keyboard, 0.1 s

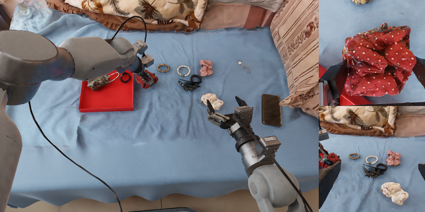R 234 566 326, -17 29 94, 98 0 18, 100. L -26 784 547, 27 93 25, 69 0 -73, 75. Camera 820, 4 89 46, 100 -4 0

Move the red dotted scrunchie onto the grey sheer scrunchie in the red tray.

L> f1 x7
